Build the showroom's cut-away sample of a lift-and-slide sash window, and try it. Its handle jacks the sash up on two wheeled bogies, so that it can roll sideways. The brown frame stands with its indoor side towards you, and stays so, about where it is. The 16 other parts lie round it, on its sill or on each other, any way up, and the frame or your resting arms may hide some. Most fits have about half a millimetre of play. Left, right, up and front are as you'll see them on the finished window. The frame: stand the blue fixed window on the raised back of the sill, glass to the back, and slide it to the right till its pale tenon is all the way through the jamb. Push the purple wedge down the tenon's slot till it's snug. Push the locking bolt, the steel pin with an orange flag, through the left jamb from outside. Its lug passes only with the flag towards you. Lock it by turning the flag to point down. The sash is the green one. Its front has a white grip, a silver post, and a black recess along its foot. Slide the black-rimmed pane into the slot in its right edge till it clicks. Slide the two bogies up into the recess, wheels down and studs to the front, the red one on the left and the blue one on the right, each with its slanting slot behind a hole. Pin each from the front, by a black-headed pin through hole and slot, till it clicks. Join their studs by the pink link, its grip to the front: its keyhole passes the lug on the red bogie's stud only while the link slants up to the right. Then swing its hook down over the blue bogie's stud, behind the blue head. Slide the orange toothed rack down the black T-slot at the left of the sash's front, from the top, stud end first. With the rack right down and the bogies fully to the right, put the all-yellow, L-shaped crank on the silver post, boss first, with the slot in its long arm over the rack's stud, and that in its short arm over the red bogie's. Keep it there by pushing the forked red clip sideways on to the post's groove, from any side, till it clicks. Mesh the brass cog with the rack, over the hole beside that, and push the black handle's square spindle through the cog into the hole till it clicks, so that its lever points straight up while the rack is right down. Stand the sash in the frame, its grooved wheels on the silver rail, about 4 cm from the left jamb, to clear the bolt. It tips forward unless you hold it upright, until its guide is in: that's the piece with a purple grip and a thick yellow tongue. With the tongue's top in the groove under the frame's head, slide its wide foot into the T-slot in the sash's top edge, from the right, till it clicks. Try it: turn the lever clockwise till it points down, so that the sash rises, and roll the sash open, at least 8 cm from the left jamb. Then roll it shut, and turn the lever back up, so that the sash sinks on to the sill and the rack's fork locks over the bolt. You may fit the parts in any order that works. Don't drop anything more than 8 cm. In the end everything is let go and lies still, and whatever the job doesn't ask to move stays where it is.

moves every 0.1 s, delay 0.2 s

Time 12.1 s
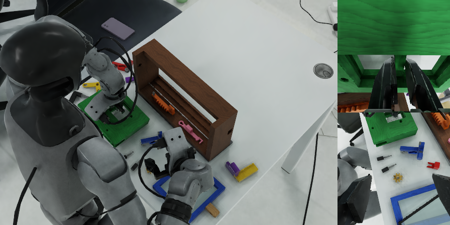C557 R494735375453564561587521545080e492702307 L462757427496598521432482571013e428687437

hold
hold
hold
hold
